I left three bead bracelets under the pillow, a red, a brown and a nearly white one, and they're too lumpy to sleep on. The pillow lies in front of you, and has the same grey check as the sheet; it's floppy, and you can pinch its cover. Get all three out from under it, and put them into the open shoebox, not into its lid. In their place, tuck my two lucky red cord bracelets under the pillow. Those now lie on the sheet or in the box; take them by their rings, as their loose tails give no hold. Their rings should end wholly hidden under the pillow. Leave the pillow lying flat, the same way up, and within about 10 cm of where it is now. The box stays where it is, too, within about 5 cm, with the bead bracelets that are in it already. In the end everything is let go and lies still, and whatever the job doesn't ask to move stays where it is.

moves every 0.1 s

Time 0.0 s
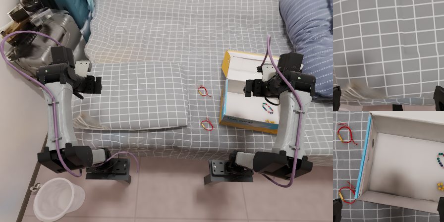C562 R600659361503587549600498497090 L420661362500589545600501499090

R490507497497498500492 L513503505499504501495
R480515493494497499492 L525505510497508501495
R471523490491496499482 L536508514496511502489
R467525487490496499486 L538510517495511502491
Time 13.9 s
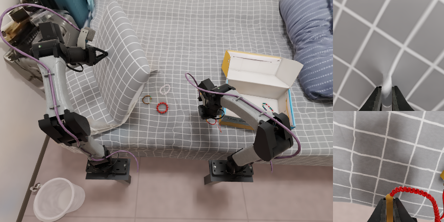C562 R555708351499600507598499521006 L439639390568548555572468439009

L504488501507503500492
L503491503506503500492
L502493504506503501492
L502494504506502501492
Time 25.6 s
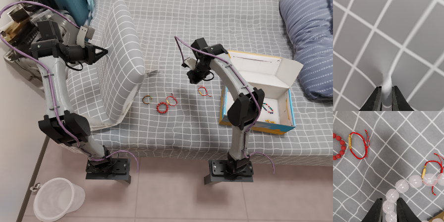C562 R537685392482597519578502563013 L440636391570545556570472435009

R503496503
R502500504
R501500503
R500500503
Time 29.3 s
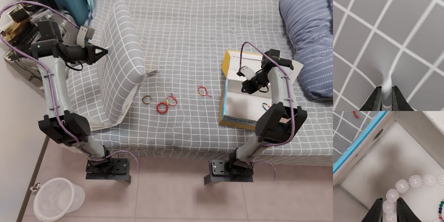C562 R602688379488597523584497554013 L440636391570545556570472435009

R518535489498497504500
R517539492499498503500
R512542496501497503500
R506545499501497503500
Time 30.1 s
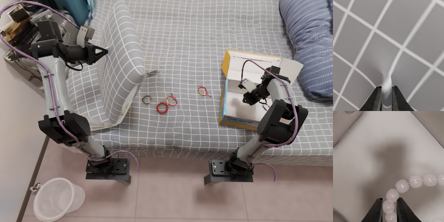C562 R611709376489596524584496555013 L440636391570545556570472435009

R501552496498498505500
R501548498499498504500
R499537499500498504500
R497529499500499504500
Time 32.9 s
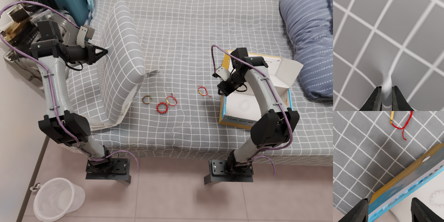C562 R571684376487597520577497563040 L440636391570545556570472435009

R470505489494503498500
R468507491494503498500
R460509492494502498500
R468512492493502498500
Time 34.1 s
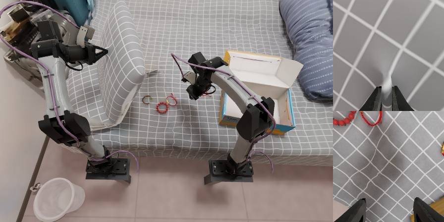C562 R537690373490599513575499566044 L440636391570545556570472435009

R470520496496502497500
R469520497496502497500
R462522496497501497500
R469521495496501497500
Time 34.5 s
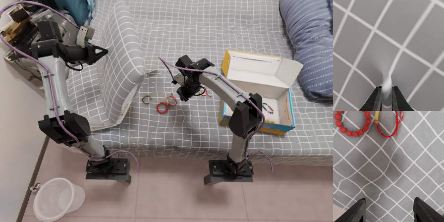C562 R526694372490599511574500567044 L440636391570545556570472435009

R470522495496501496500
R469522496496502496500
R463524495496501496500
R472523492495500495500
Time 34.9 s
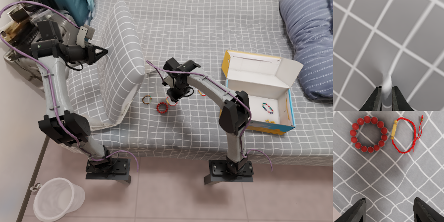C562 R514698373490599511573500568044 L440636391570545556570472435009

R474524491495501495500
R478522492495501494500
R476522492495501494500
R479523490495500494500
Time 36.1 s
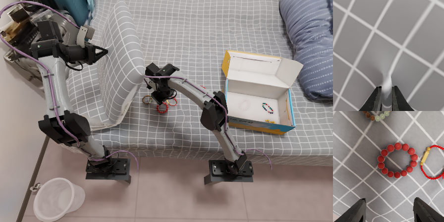C562 R497704373491599509573501569044 L440636391570545556570472435009

R497517491496500494500
R500517491495500494500
R503516492496501494500
R505515492496501494500
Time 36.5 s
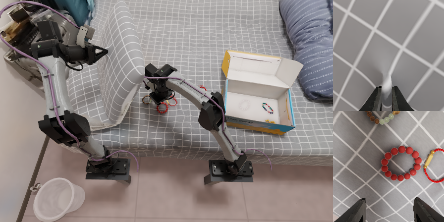C562 R495705373491599508572501569044 L440636391570545556570472435009

R505515492496501494500
R505515492496501494500
R505515492496500494500
R504513493497500495500
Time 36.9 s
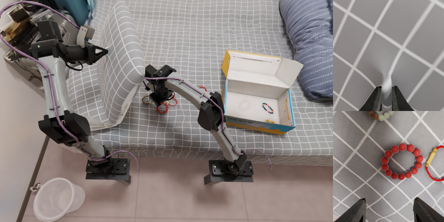C562 R495707372494600507573500569044 L440636391570545556570472435009

R503508496498500497500
R502503498
R502501499
R502501500
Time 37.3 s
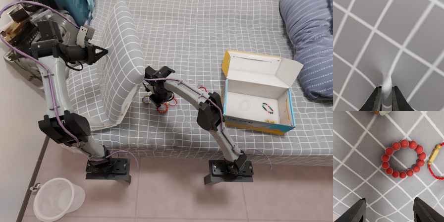C562 R496708371495600505573500569044 L440636391570545556570472435009

hold
hold
hold
hold
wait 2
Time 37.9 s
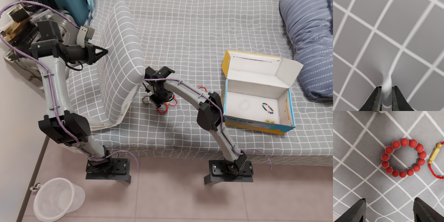C562 R496709371496600505573500569044 L440636391570545556570472435009

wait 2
R497508501500498500500
R495516501500497500500
R491529502500494500500
R487539503500492500500
R486542503500492501500
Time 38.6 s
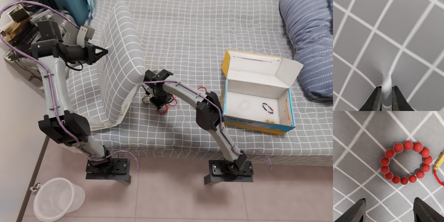C562 R496717371497600504570499571044 L440636391570545556570472435009

R486541502501493501500
R487534501501495502500
R487529502502496503500
R489524502502497503500
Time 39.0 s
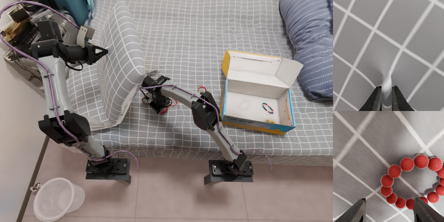C562 R494727371498600503568499573044 L440636391570545556570472435009

R491521501501498502500
R492517501501498502495
R492514500501498502495
R494511499500498501493
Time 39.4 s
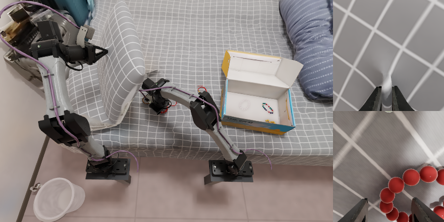C562 R494731372497600504568499573039 L440636391570545556570472435009

R494509499500498501493
R494508499500498501493
R495507499500498501493
R495507498500498501493
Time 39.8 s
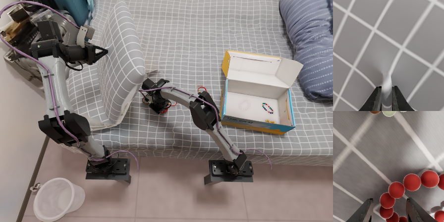C562 R493732372496600505568499574029 L440636391570545556570472435009

R496507498500498500493
R496506497500498500493
R496505498500498500493
R496505498500498500493
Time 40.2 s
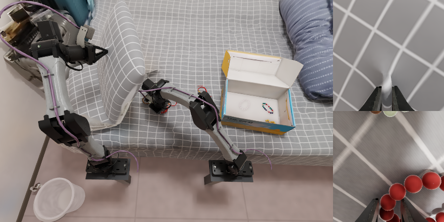C562 R493732372496600505567499574019 L440636391570545556570472435009

R497505498500499500493
R497503499500499500493
R498503500500500500494
R498503500499500500495
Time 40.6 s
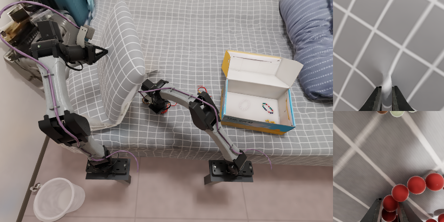C562 R493732372496600505567499574014 L440636391570545556570472435009

R499503500499500500495
R502491500500500501506
R505479500
R513460500
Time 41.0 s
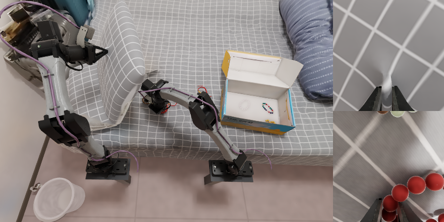C562 R493732372497600504566499575014 L440636391570545556570472435009

R522441500500501501500
R537427501500505501500
R531431503502505503500
R541429503502508504500
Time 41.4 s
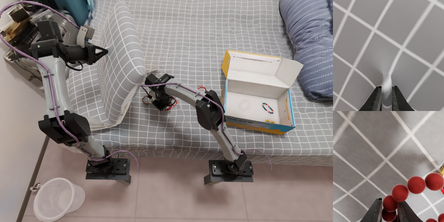C562 R500721372497600504568499573014 L440636391570545556570472435009

R549436500501509502500
R560438497500511501500
R564434497501512501500
R547446497501509502500
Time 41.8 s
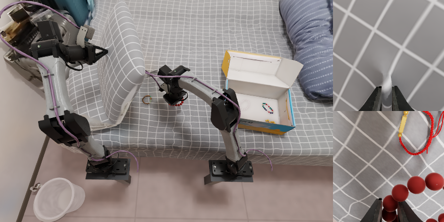C562 R515707372498600504576499565014 L440636391570545556570472435009

R546446496501509502500
R549449494501509501500
R557446491500510500500
R557445492501509501500
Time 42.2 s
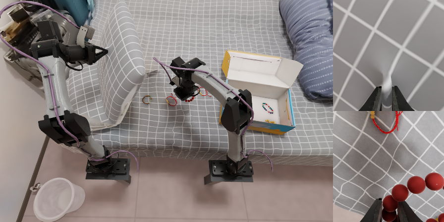C562 R528696373498600505581499558014 L440636391570545556570472435009

R551447491501508502500
R533462489500504501500
R519473489
R509479490
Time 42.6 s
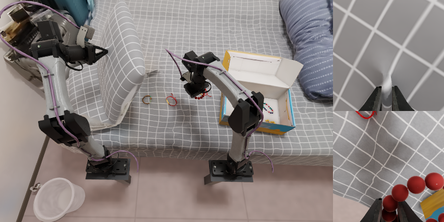C562 R537690372499600504584499554014 L440636391570545556570472435009

R507479493502501502500
R506480494503501502500
R505480495503501503500
R505480496503501503500
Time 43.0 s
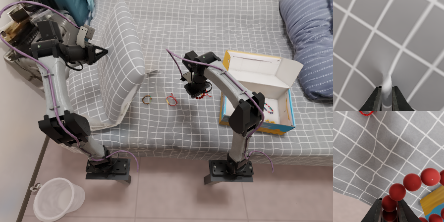C562 R538688371499600504584499554013 L440636391570545556570472435009

R504483497503501502500
R502490498
hold
R500504501
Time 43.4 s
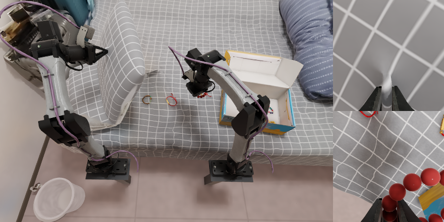C562 R539684370497600507584499554013 L440636391570545556570472435009

R500504501
R499504501
R499504501
R500504501
R500504501
R500504501
R500504500
R500504500
R513503500499502500500
R526502500499504500500
R539499500499506500500
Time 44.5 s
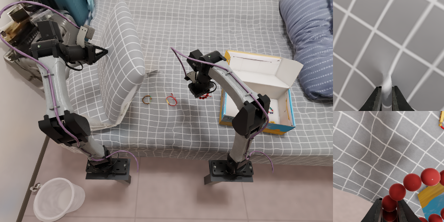C562 R544687370500600503586499550013 L440636391570545556570472435009

R543489500502506502500
R540483500505505503500
R539483498505504503500
R539486498504504502500
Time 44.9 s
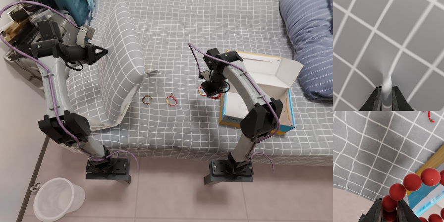C562 R558685370500600504591499541013 L440636391570545556570472435009

R541489499503504502500
R528491499502502502500
R529491498502502502500
R531491496502503502500
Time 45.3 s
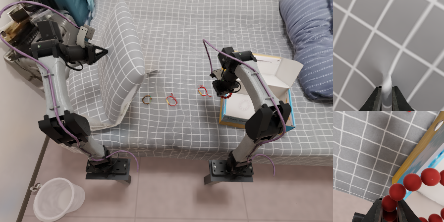C562 R570684370500600504594499534013 L440636391570545556570472435009

R538490495502505502500
R530489496503503501500
R528492496503502501500
R530495495502500501500
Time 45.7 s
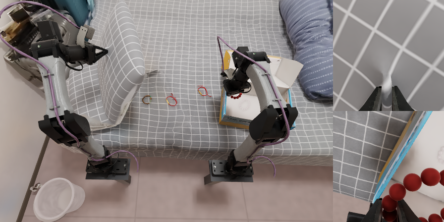C562 R581683370500600505596499527013 L440636391570545556570472435009

R539497495501502501500
R530496496
R523505497503500501500
R520515497503499501500
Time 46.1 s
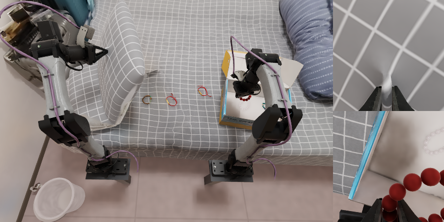C562 R593685368500600503598499522013 L440636391570545556570472435009

R526522498503501501500
R521513503505501501500
R518515506506500501500
R518519507507500501500
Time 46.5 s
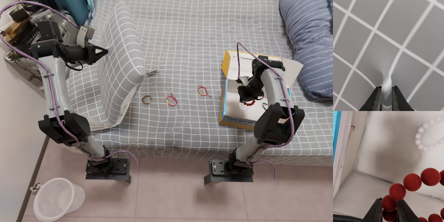C562 R600693367500600502598500517013 L440636391570545556570472435009

R522527504505501501500
R517518505506500500500
R517518508506500500500
R518522509506500500500
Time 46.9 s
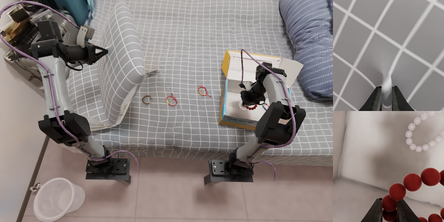C562 R607701366500600503599500514013 L440636391570545556570472435009

R523530507505501500500
R518524506503501500500
R518527507503500500500
R519528508504500500500
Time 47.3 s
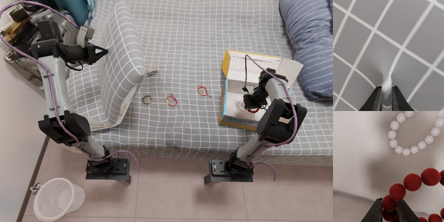C562 R614710366500600504600499510013 L440636391570545556570472435009

R522533506503501500500
R524534506503502501500
R523533508503501500500
R514525508504500500500
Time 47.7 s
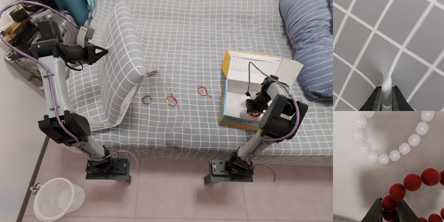C562 R621721365500600503600500505013 L440636391570545556570472435009

R507518507504498500500
R501510506504498500514
R499506505503497501514
R498504504502498501516
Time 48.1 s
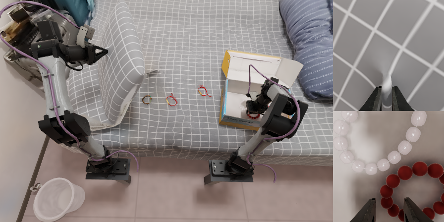C562 R623724366501600505600498505028 L440636391570545556570472435009

R498502502501498501507
R495489502
R492476502
R489456505
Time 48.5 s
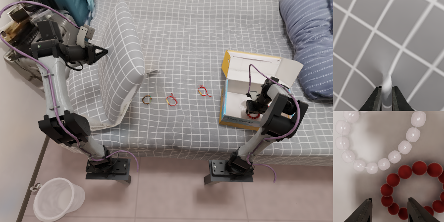C562 R623722367501600505600499505033 L440636391570545556570472435009

R486438508502498501500
R483424508502498501500
R480419504
R468426503
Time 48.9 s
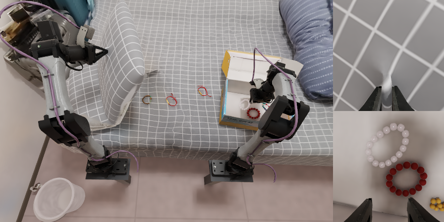C562 R620701373503600509600497507033 L440636391570545556570472435009

R458435502498499503500
R451455502497499503500
R452472504497500503500
R455486506497501503500
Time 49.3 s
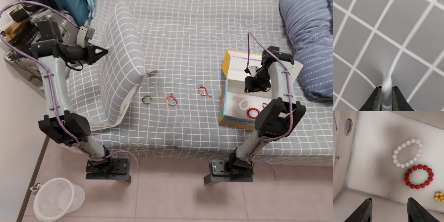C562 R606686378501599511599497511033 L440636391570545556570472435009

R470494505497502502500
R470497509499502502500
R468497513
R460496518502501501500
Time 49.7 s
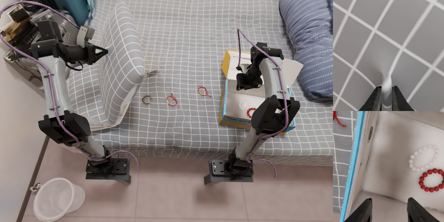C562 R596685382500600509599499511033 L440636391570545556570472435009

R468497514
R470498514502501501500
R469497517503502501500
R463497522503501501500
